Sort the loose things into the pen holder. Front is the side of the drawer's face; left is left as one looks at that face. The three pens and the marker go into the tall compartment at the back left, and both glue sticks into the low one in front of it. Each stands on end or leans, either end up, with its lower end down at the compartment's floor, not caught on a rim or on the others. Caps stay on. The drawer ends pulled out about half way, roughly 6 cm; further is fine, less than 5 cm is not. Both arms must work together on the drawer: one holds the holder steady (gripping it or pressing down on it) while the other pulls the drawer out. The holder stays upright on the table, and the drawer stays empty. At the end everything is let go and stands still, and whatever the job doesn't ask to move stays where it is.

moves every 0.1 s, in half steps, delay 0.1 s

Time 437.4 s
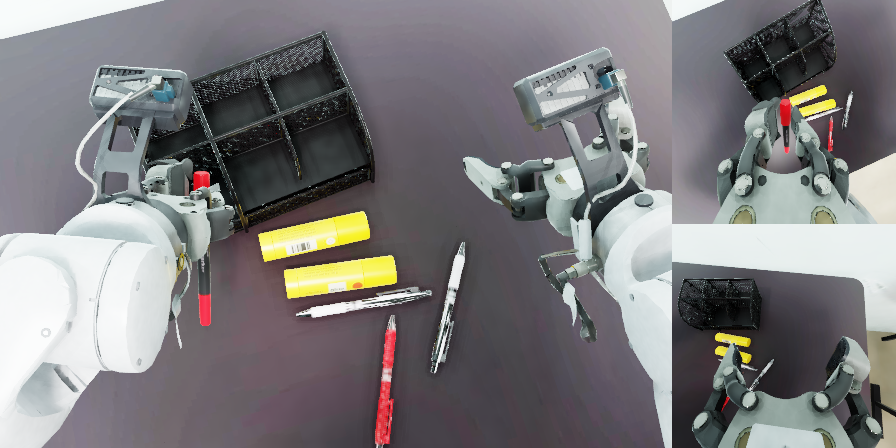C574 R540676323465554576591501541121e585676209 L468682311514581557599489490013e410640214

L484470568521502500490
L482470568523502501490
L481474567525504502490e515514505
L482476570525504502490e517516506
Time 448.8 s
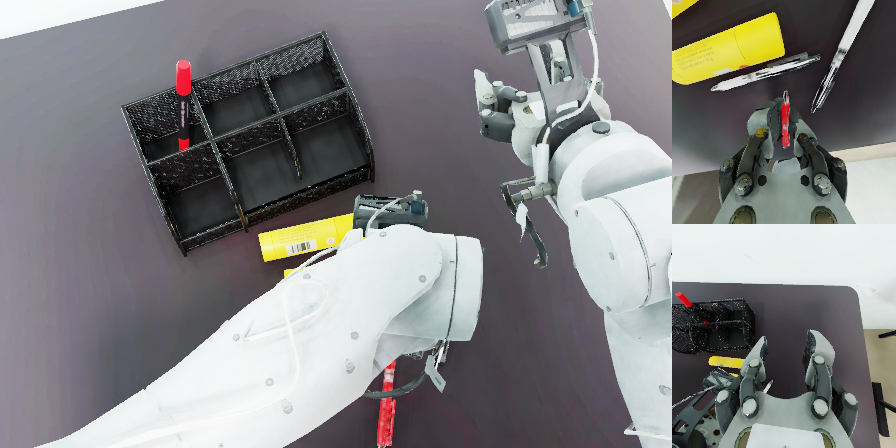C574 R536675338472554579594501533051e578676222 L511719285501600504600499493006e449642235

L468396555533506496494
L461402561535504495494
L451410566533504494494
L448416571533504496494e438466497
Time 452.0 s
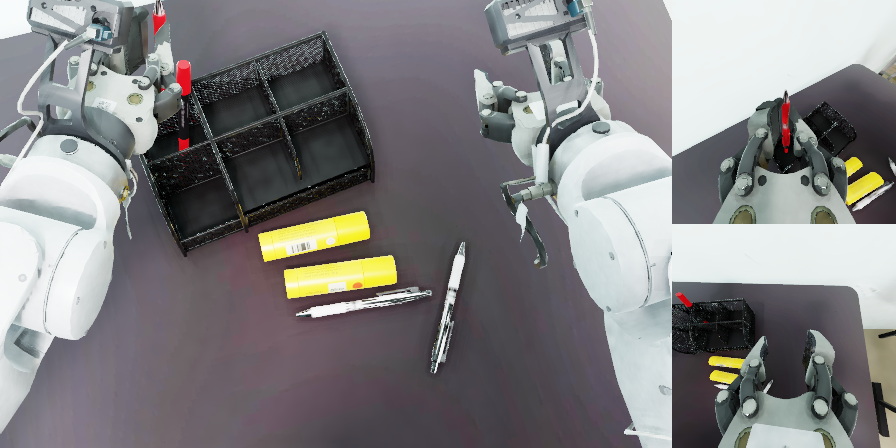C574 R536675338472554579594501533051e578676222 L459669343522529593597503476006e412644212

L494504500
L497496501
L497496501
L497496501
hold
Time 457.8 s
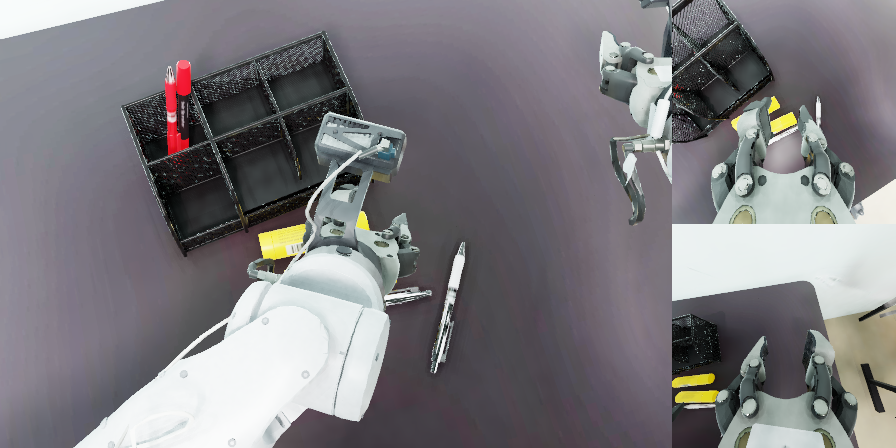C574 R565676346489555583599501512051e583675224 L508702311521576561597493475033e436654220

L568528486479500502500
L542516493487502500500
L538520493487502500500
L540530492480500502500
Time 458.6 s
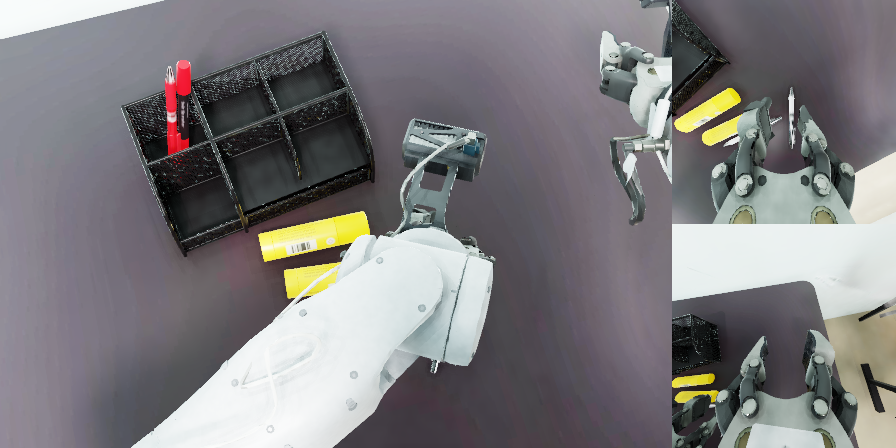C574 R565676346489555583599501512051e583675224 L526712307520589540597488477033e455651228

L511518497487500500500
L510512501492500499500
L506510502494500500500
L508510501494500500500
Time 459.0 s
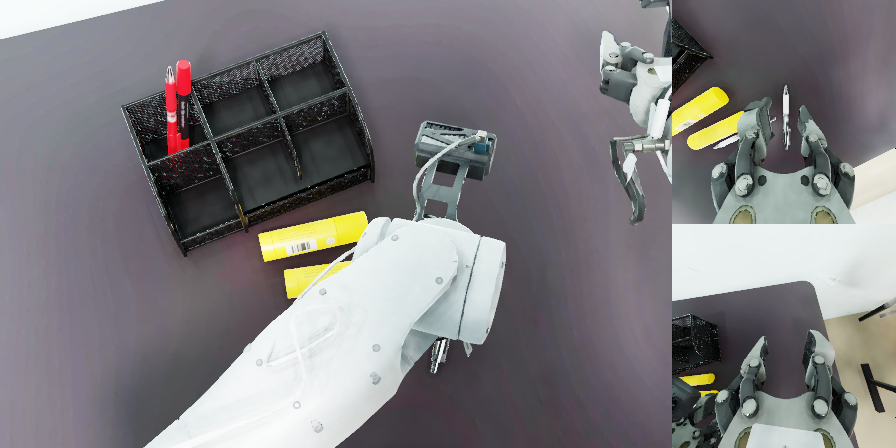C574 R565676346489555583599501512051e583675224 L528716306520592533597487477033e460650229

L508508501492500499500
L508510501492500499500
L503506503
hold
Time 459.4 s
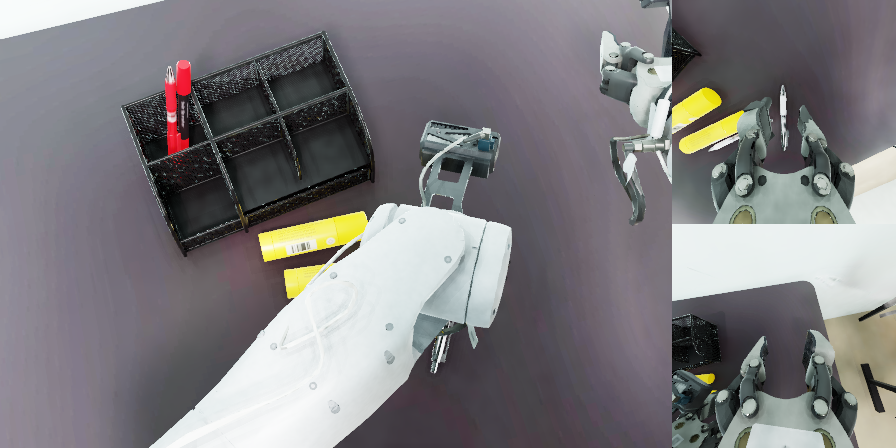C574 R565676346489555583599501512051e583675224 L529719306520594527596486478033e464648230

hold
L501498503
L502498501
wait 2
L506516502499498502493
L508528502499496502493
L506530500497496501495
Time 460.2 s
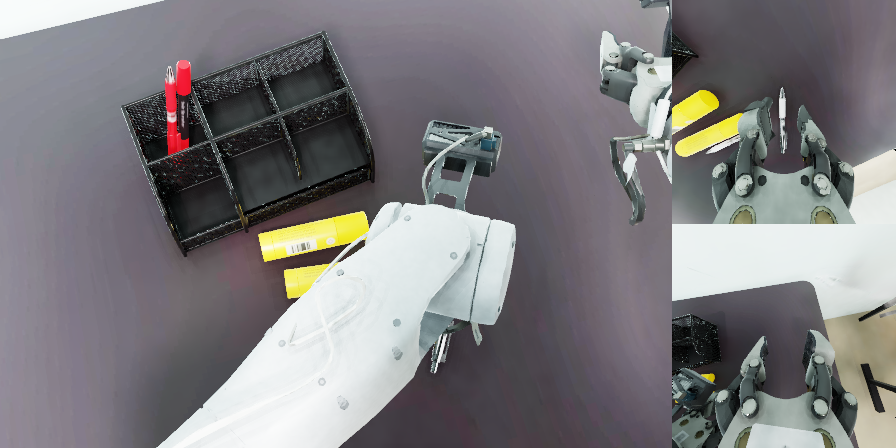C574 R565676346489555583599501512051e583675224 L530720307520594528597486479029e466648230

L503522499
L503518499
L503520499
L501520496
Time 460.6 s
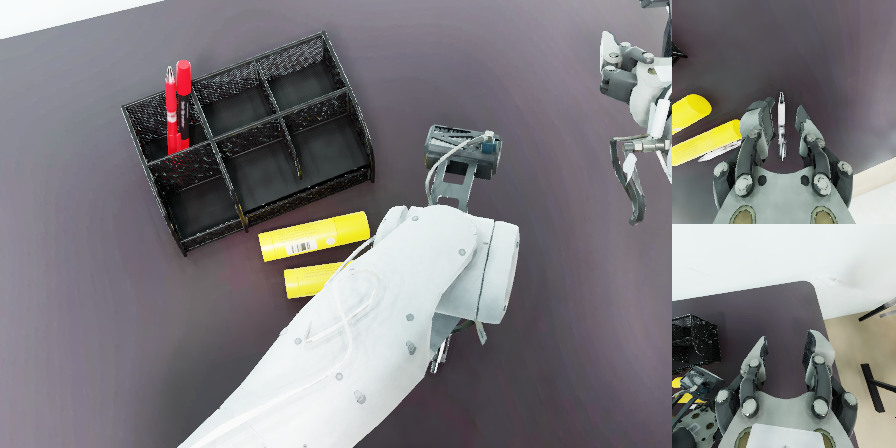C574 R565676346489555583599501512051e583675224 L531724307519594528597486480027e469647230

L501518498
L501518498
L499512497
L499510496500500500473e494496504
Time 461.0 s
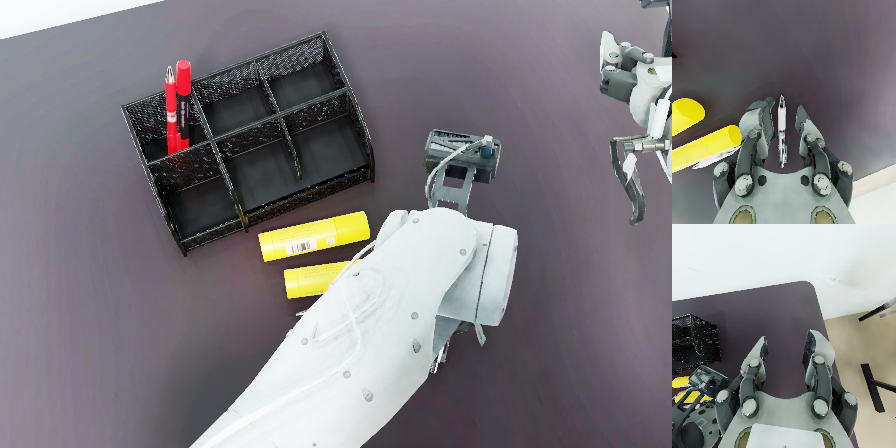C574 R565676346489555583599501512051e583675224 L531727307519594528597486480027e471647230

L501510498500500500473e496494505
L491508501501502503486
L490510499
L489512496
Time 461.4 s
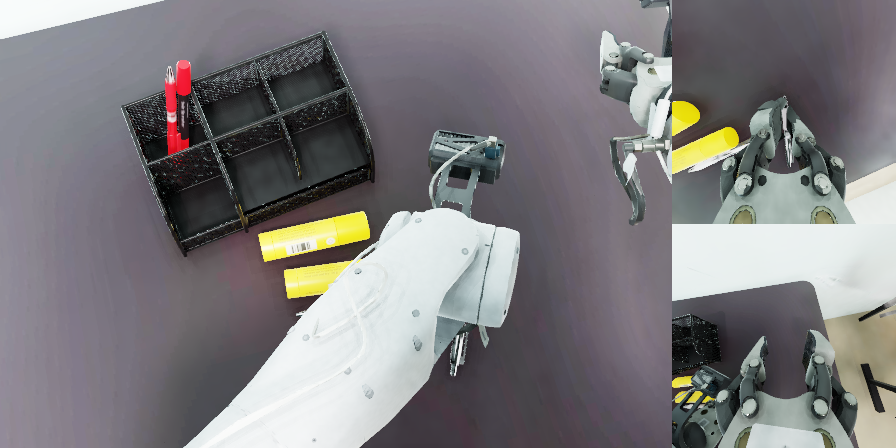C574 R565676346489555583599501512051e583675224 L533727307520594528597485480000e471646231

L491512495
L491512495
L491512495
L491510495
L489510494
L491506495497498501516
L491500495497498501516
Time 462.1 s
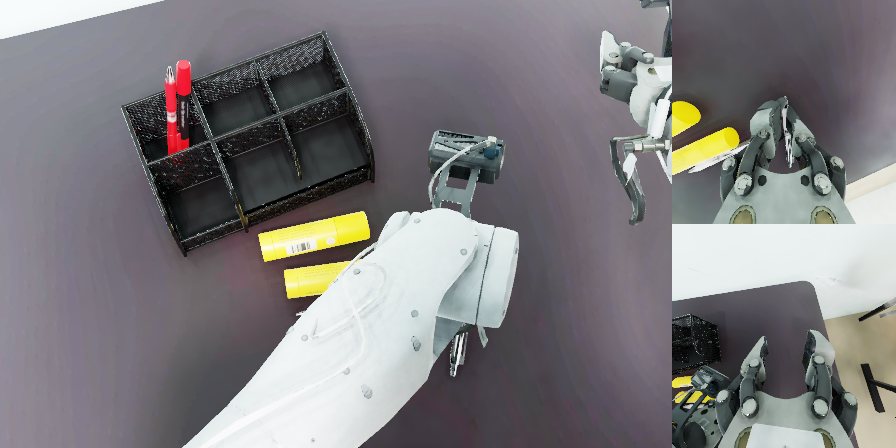C574 R565676346489555583599501512051e583675224 L532727307520594528597485480001e471646231

L495498490499494510526
L500496487503490518517
L508496488502494513509
L508496496
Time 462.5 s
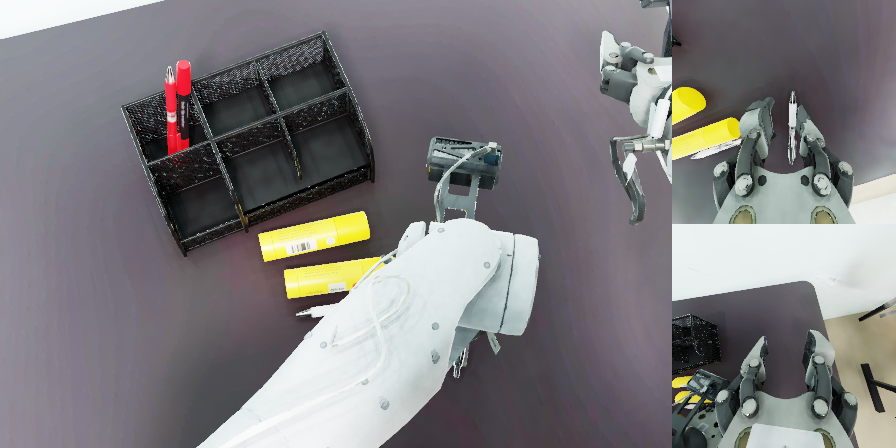C574 R565676346489555583599501512051e583675224 L531727306511595529599493485028e472646231

hold
hold
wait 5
L506504500
L510508501502500501500
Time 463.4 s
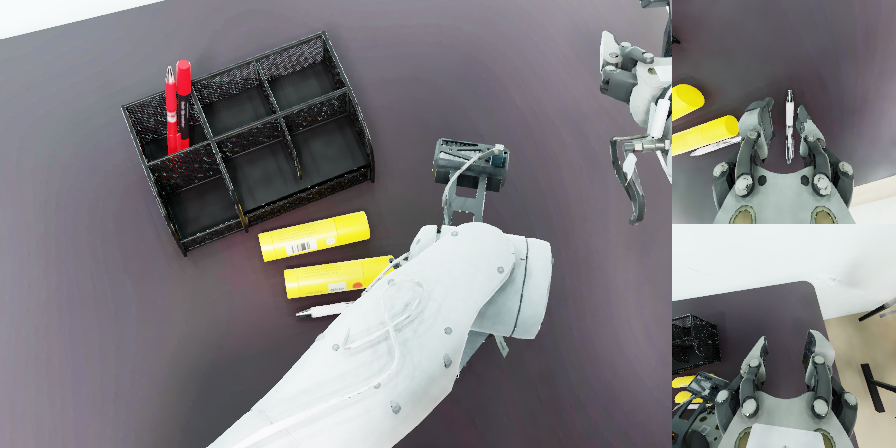C574 R565676346489555583599501512051e583675224 L532727305510595529599494486029e474645231

L510510501
L507508498
L503504497
hold
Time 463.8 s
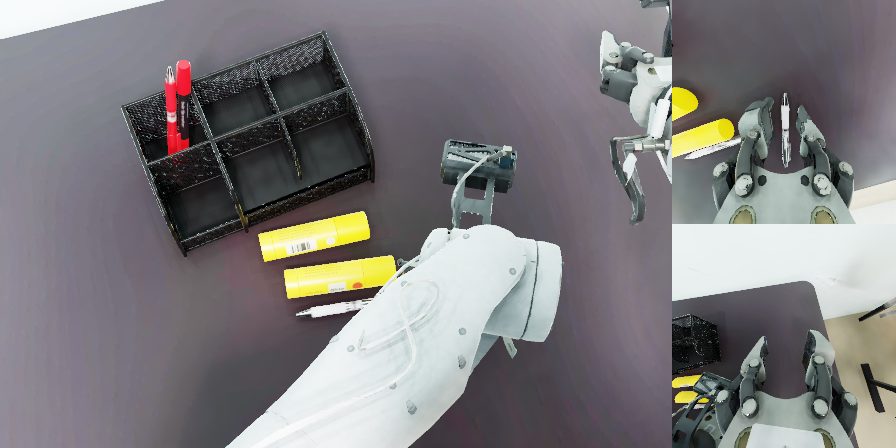C574 R565676346489555583599501512051e583675224 L533728306509595530599495486029e476644230

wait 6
L500504500
L500508500
L500506500499502502471
L501502498500502500471
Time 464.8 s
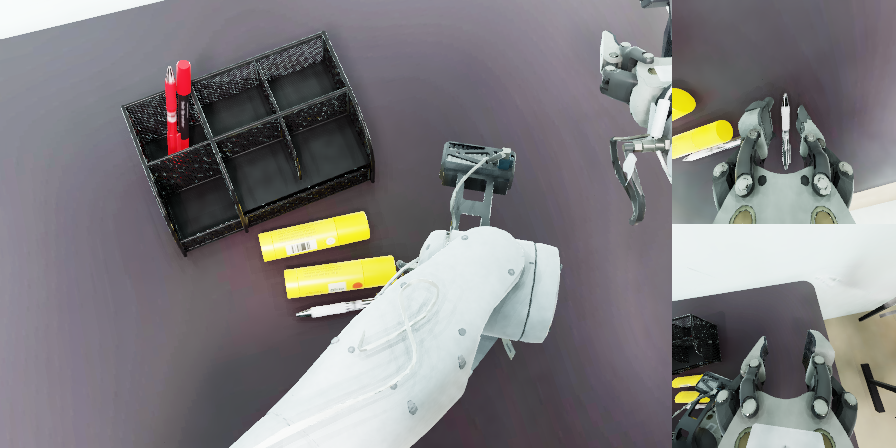C574 R565676346489555583599501512051e583675224 L533729306509595530599495485023e477645230

L500500500500500500484
L498502499500500500491
L498500499500500500491
L500500500500500500491
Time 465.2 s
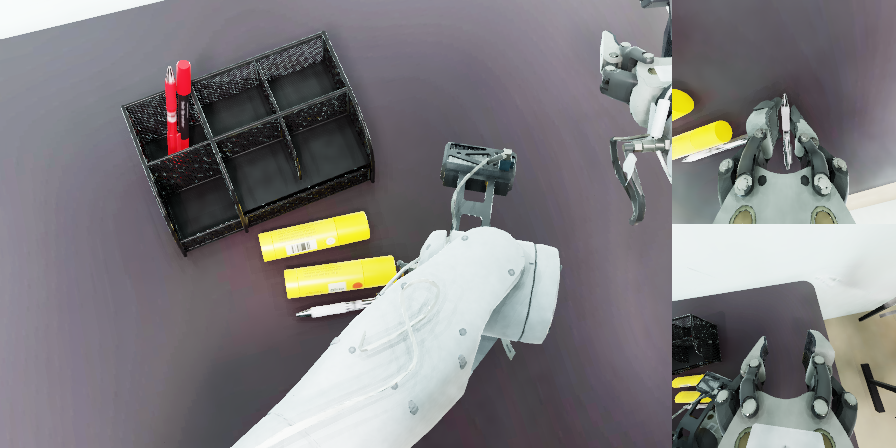C574 R565676346489555583599501512051e583675224 L533729306510595530599495485010e477644230

hold
hold
hold
hold
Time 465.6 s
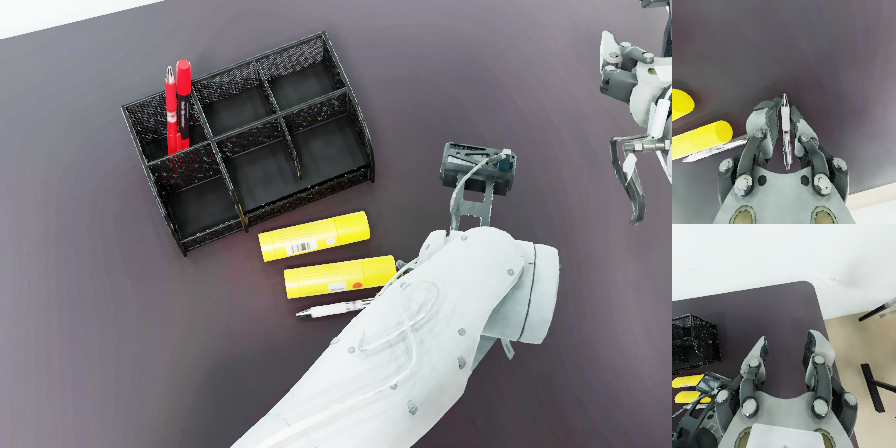C574 R565676346489555583599501512051e583675224 L533729306510595530599495485010e476645230

L496470501502500501491
L491442501504498501491
L475412519517498499491
L462398528528498498491
L446400537532498498491
